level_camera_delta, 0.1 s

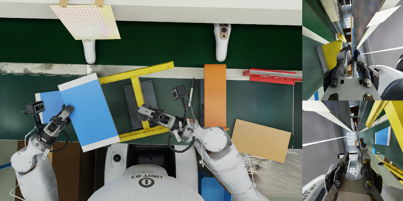R -40 698 -12, -92 -3 40, -6 100 -7, 26. L -283 737 -7, 67 -17 72, -5 -98 -18, 6. Camera 962, -1 100 3, 100 1 0

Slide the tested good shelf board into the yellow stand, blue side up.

R534503483494504503501 L475533495510506504494
